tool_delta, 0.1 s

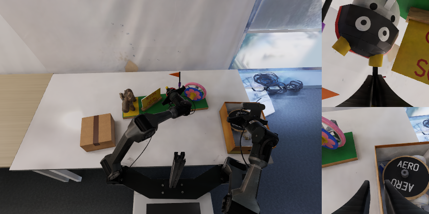R 368 682 399, 7 64 77, 100 0 -9, 17. L 38 799 644, -35 40 85, -81 33 -49, 5. Camera 966, -1 84 55, 100 1 0

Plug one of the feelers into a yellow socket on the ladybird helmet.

R500500500500500500501 L500500500500500500495
